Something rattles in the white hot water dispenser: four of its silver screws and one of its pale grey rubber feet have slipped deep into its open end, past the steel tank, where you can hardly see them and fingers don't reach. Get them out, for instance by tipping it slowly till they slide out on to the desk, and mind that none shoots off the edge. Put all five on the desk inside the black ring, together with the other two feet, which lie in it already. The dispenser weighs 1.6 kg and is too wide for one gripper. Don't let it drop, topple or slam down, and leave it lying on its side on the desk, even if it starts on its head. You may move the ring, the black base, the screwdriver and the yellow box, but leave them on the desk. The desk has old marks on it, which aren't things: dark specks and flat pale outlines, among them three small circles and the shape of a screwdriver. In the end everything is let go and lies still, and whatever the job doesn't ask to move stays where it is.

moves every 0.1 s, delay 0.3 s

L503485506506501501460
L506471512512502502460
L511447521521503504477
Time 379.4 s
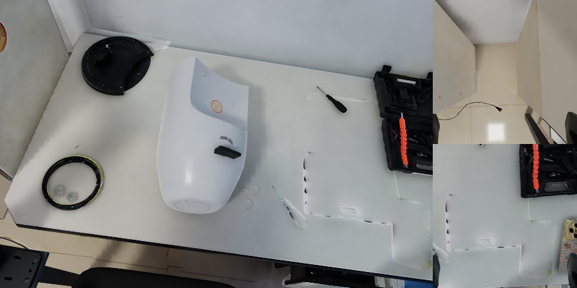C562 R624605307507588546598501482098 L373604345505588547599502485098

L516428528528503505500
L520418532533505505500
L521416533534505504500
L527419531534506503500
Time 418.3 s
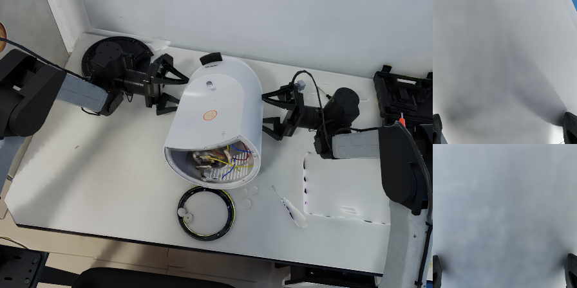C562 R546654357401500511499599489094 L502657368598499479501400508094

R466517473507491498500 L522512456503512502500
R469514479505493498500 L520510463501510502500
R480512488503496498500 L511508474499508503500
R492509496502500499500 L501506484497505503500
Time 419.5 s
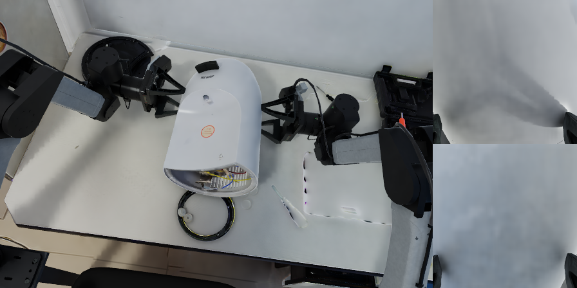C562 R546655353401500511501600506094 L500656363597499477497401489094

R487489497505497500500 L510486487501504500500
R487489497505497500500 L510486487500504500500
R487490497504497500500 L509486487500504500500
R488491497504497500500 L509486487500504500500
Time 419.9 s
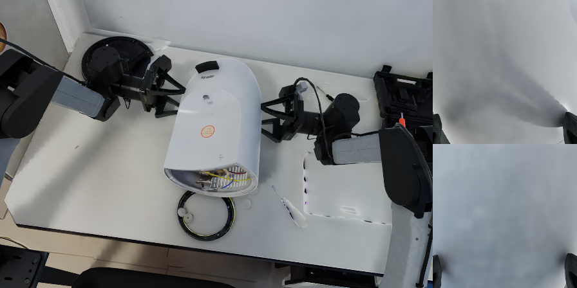C562 R545654353401500511501600508094 L500656363597500477497401489094

R489492498504497500500 L509486487500504500500
R489492498504497501500 L509486487500504500500
R489492498504497501500 L510486487500504500500
R489492498504497501500 L510486487500504500500
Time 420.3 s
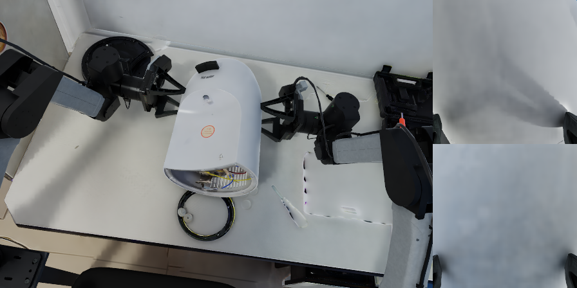C562 R545654353401500511501600508094 L500656363597500477497401489094

R486486496509497501500 L512480484505504498500
R484480494514496501500 L514474482510504497500
R479476491515495501500 L519469478511505496500
R474473489515494502500 L523466475511506496500
R470466486516493502500 L525463473510506495500
R465459483519492503500 L529456468512507494500
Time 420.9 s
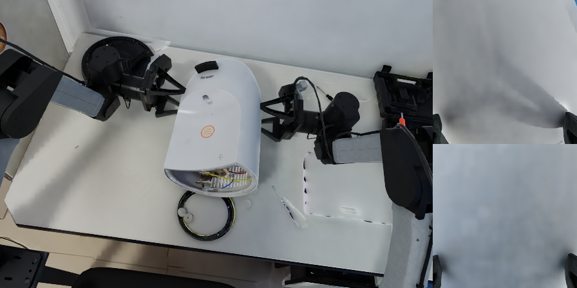C562 R545653353401500511502600510094 L501655363597500477496401486094

R465450480522492503500 L529446465516507493500
R465441477526492504500 L529436462520508491500
R465436473529492504500 L528431459523508490500
R467432470533491504500 L528427457526508489500
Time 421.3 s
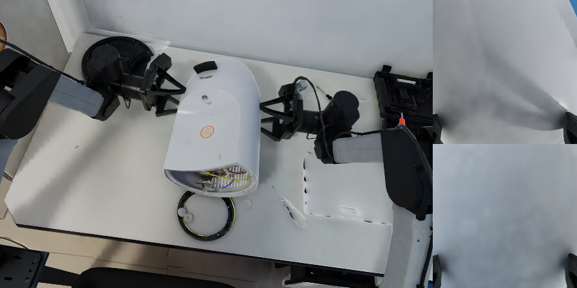C562 R545653353401501511502599511094 L501654362598500478497401485094

R468431468535491504500 L527426454528508488500
R469431466537490504500 L527426452528508488500
R469434465537490505500 L525429451528508488500
R469437464537489505500 L524431450528509488500
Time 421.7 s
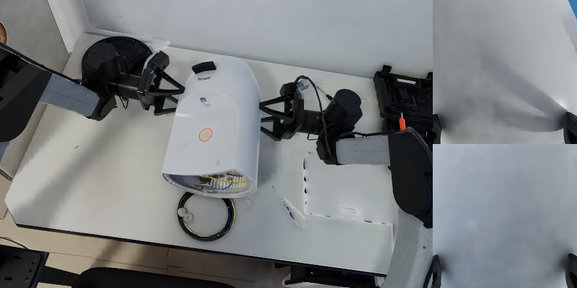C562 R544648351401502513504599516095 L500649360598501480496403478095

R470439464536489505500 L524434449528509488500
R471440464536489505500 L523435449529510488500
R471441464536490504500 L523436448528510488500
R471442464535490504500 L522437448528510488500
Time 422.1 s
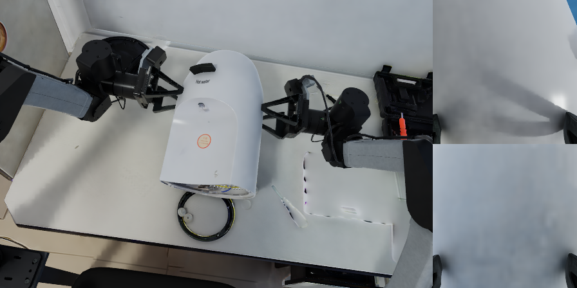C562 R543643347401502513505596526095 L500644357598501482495405468095

R472444465534490505500 L521440450526510488500
R472446467533489505500 L521442451525510489500
R473449468532489505500 L521445453524510489500
R473450469531489505500 L521446453523510489500
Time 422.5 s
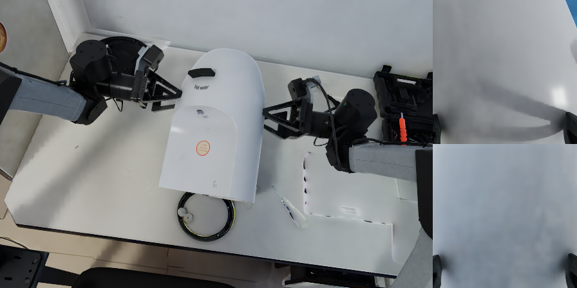C562 R543639343401502513507593536095 L499639352599501483494410458095

R473450469531490505500 L521447454522510489500
R474451469530490505500 L520447454522510489500
R474451469530490505500 L520447454522510489500
R474451469530489505500 L519448454522510489500
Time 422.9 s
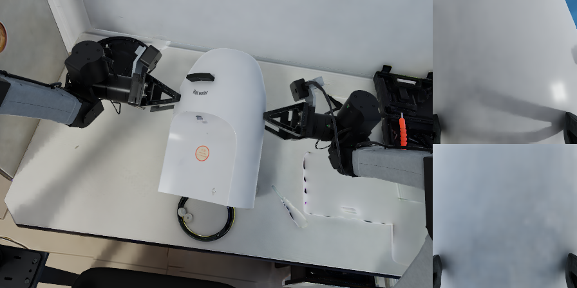C562 R542637340401502513508590543095 L499637349599501484493413451095

R474451469530489505500 L519448455522510489500
R475451469531489506500 L519448455522510489500
R475451469531489506500 L518448455522510489500
R475451468531489506500 L518449455522510489500
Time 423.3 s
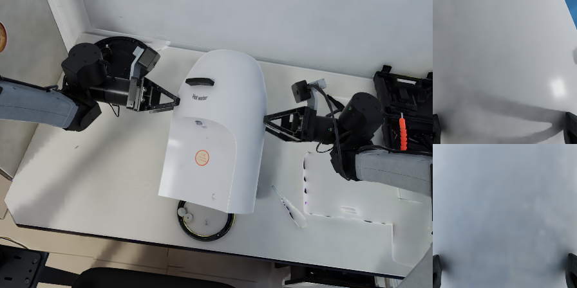C562 R542635338401503514509588547095 L499635346599501485493416447095

R475452467531488506500 L517449454522511489500
R475452467531488506500 L517450454522511489500
R476453467531488506500 L517451455522511489500
R476453467531488505500 L516452454521511489500
